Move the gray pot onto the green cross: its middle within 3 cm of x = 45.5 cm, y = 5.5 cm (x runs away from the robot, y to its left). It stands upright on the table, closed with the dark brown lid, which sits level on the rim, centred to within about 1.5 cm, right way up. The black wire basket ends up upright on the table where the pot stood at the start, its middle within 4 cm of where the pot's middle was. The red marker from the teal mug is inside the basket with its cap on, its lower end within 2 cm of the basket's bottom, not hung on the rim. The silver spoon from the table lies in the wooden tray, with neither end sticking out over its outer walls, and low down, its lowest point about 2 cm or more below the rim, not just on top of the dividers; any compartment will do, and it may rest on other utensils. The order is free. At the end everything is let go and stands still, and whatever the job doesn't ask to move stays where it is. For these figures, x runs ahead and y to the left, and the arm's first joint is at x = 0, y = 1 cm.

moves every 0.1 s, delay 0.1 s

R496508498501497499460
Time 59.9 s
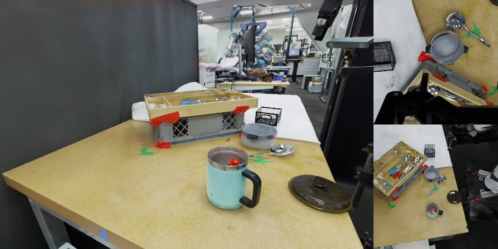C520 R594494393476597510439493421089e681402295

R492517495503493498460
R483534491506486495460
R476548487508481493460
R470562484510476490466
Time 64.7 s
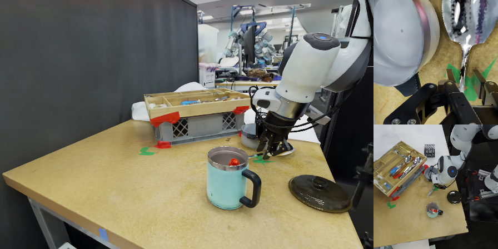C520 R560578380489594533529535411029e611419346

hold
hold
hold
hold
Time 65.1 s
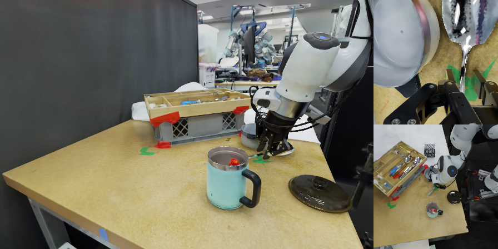C520 R560578380489594533529534411029e611419347

hold
hold
hold
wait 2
R501499500500499499470
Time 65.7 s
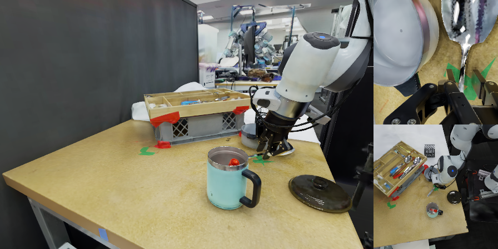C520 R560578380489594532529534411029e611419347

R501499500500499499470
R501499500500499499474
R501499500500500500484
R501499500500500500492
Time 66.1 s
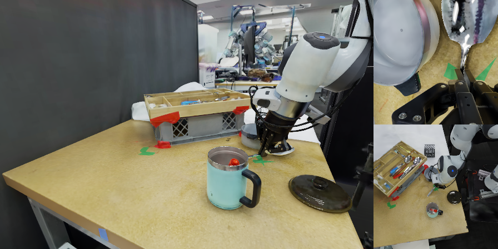C520 R560578380489594532530534411008e611419347

R501499500500500500493
R501499500500500500493
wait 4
R502490497
R503480493
R503460489
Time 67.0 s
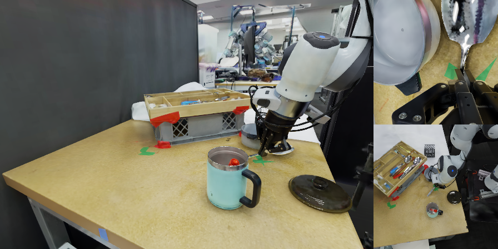C520 R560576380489594532530534411008e613417345

R504442486
R496434496500501499493
R497445499
R491448508499500498493
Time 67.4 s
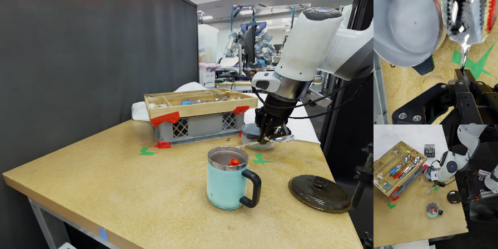C520 R556561380488594531529533410008e620410339

R497466507
R487470524497501496493
R476470538496501496493
R464468552495501496493
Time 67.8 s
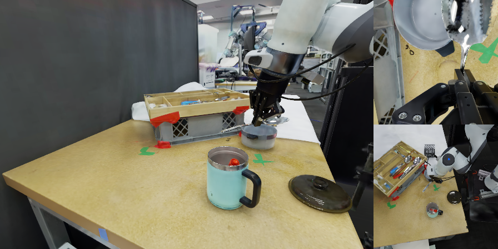C520 R552550386489595529528531409008e627405335

R454466560494501496493
R448467562493501496493
R443472561492501496493
R440476560491501496493
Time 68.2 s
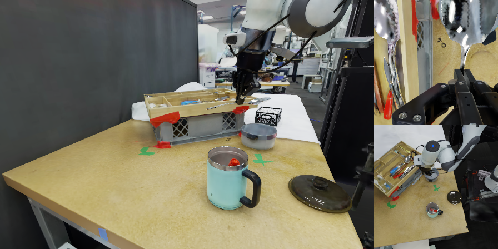C520 R540535404491596526528527408008e627407339

R438479560490501496493
R439486559490501497493
R440493557489501497493
R449514547491501497493
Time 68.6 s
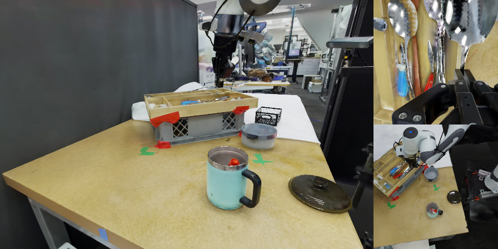C520 R526525422494598521528521406008e621414348

R456533537492501498493
R467551522493501498493
R476560510494501498493
R483553503496501498493e474537516
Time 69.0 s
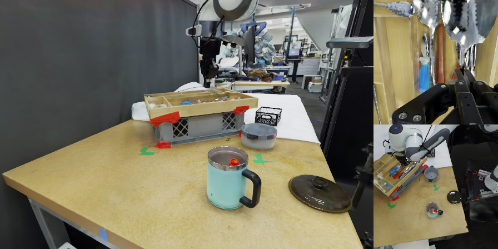C520 R518533431495599515527516405008e614424357

R486541500e478528509
R487525500
R488514499
R489509499
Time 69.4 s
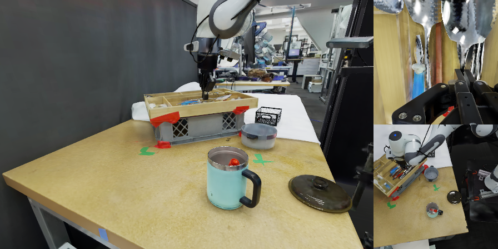C520 R517541432495599514528515405008e611430360

R490508499
R492509498
R495508498
R499506499
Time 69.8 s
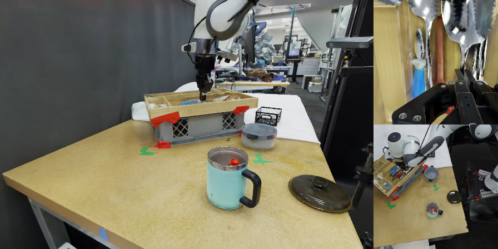C520 R514542431495599514528515405008e609432360

R501502500
R503499500
R503497500
R502497499
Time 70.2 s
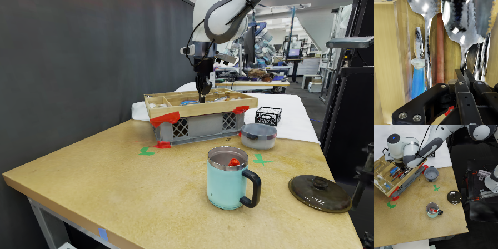C520 R514543432496599514528515405008e608433360

R502498498
R502499498
R502499498
R501499498
R501499498
R501499498
R501499498500500500519
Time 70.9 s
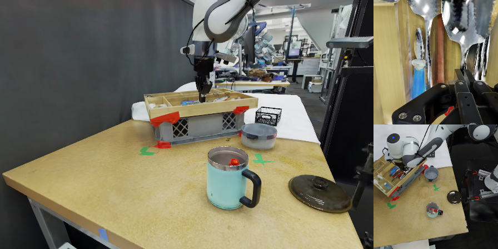C520 R514543432496599514527514405008e608433360

R501499498500500500519
R501499498500500500518
R501499498500500500509
R502499498
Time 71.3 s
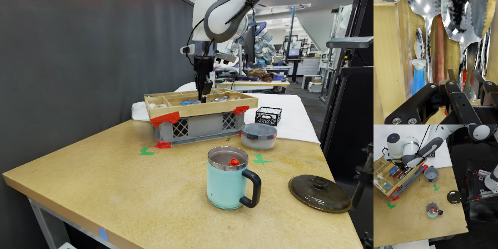C520 R514543432496599514527514405026e608433360

R502500498
R502500498
R502501498
R502501499
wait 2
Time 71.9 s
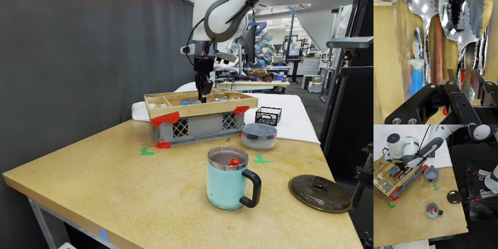C520 R515543431496599514527514405027e608432360

R501490500
R501481499
R505467493
R510456487
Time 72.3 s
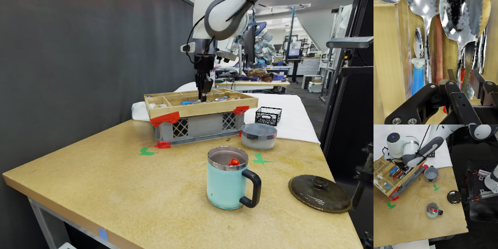C520 R515539431496599514527515405027e610430359

R524464477498503500500
R535475469496505499500
R550499460495507499500
R560517454495508499500
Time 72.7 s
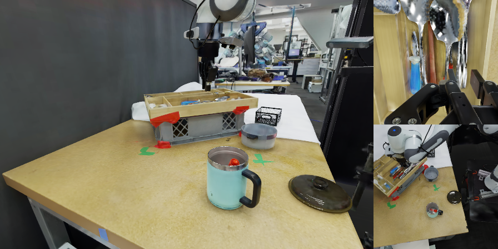C520 R522530424498599512524512404027e615421354

R565528451495509500500
R566531450496509501500
R566530450496509502500
R565528450497509502500
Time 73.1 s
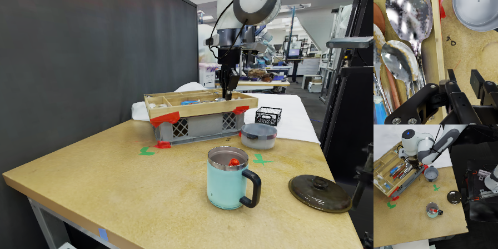C520 R541540411501600506515505401027e623413348

R563526452497509502500
R560524453497509502500
R550520461498508502500
R541517468499507502500
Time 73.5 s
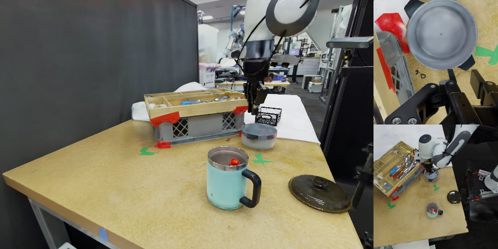C520 R561550396502600500507500400027e628408343

R524513481500505503500
R510512492501503503500
R500506500501501503500
R494502505502501503500
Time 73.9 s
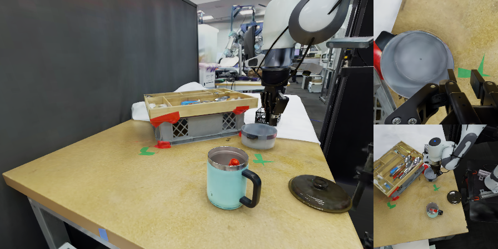C520 R569555390503600499503499400027e631406341

R492499507502500503500
R492499508502500503500
R492499508502500503500
R492499507
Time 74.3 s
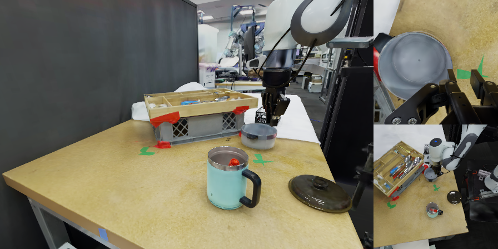C520 R568555390502600499503499400027e631406341

R494499506
R496500505
R498501503
R498501502
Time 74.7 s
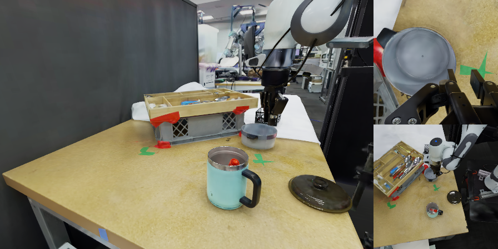C520 R567554391500600501503501400027e631406341

R499501502
R499502501
R499502501
R499502501
R499501501
R499501502
R499500502
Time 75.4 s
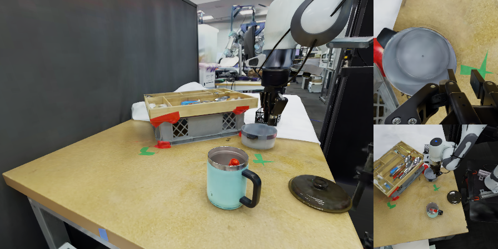C520 R567555391500600501502501400027e631406341

R499500502
hold
hold
hold
hold
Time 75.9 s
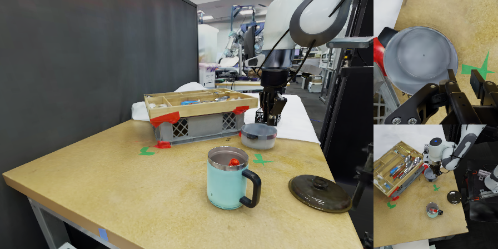C520 R567555392500600501502501400027e630406342

hold
R500511500500500499511
R500522501500500499511
R499537501500500500508
R497548501
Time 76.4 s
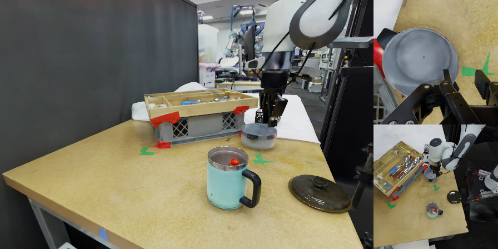C520 R567558392500600500503500400038e629408344

R496547500
R495542499
R494526500
R494513501
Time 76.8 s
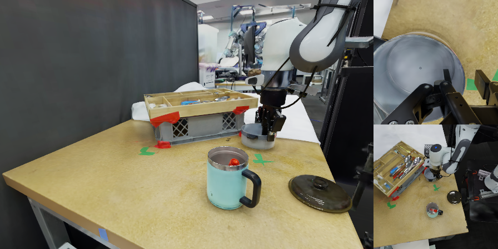C520 R568571392500600499503499400038e624414351

R495503501
R496499501
R497498500
R498498499
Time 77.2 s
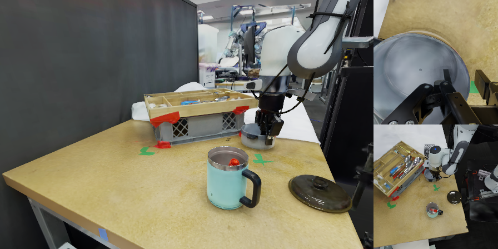C520 R567572392500600500503500400038e622416353

R499498499
hold
hold
hold
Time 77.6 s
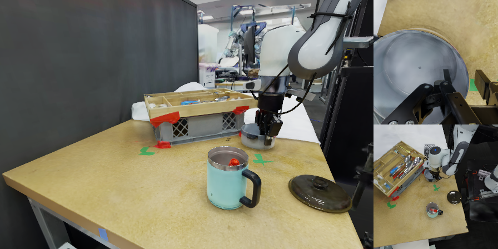C520 R566572392500600500502500400038e622416352

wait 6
R501500498
R501500498
R501500498
R501500498499499499462
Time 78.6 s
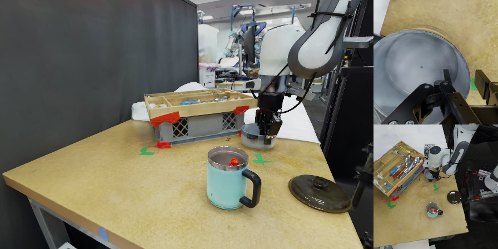C520 R566572392499600501502501400038e622416352

R501500498499499499462
R501500498499499499466
R501500498499499499476
R501500498499499499486
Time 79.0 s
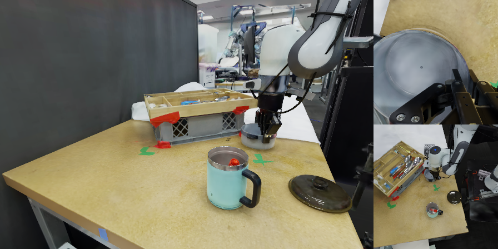C520 R566572392500600501502501400008e622415352

R501501498499499499492
R501502497499500500493
R501502498499500500493
R501503498
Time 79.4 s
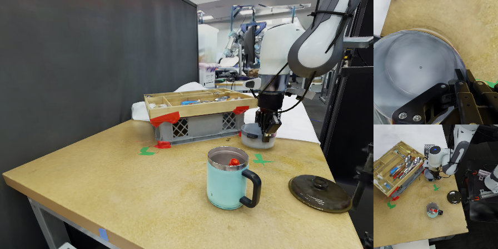C520 R566571392500600501502501400007e622415352

R501503498
R501503498
R501503498
R500494497
R500484495
R496481484500503500493
R492479474500506500493
R486482455501512501493
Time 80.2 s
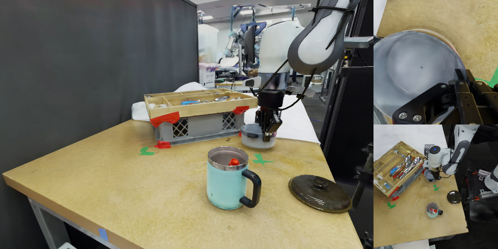C520 R566569389501600499503499400007e622414350

R480485441502516501493
R476486434502518501493
R473487432503519502493
R477493447503517503493
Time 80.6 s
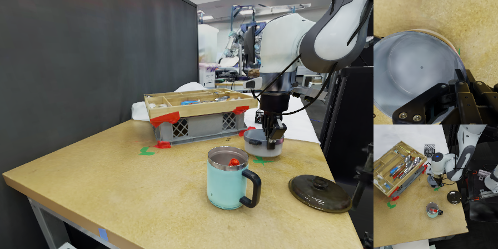C520 R561569368504600497490498401007e620411343

R481500462504515504493
R488507483503511504493
R492511498503508504493
R493509507503506504493
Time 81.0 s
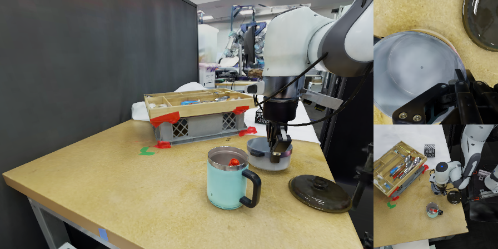C520 R558570356503600498481498402007e617410337

R494508509503505503493
R494507508502504503493
R495507508502504502493
R495507508502503502493
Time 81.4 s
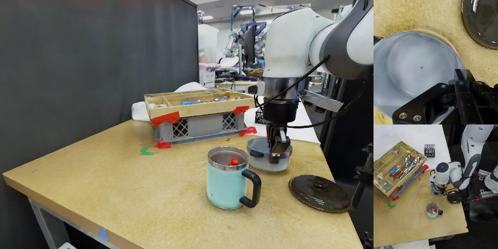C520 R558570357502600499480499402007e616411337

R495507508502503502493
R495506506502503502493
R496505504
R497504502
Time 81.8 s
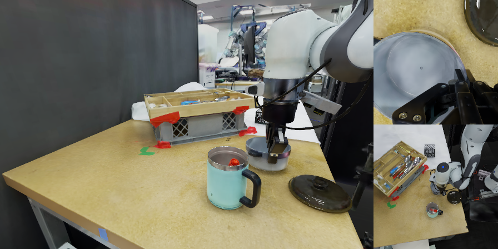C520 R557571358500600500477500403007e615411337

R498503502
R498502502
R499502501
R499502501
R499502501
R499502501
R499502501
R499502501
R499502501
R499502501
R499502501
R499502501499499500527
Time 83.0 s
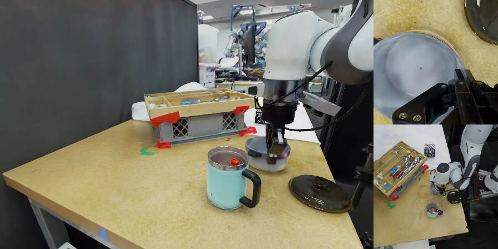C520 R557571358500600501476501403007e615412337

R499502501499499500527
R499502501499499500526
R496498503500499501516
R494494504501499501506
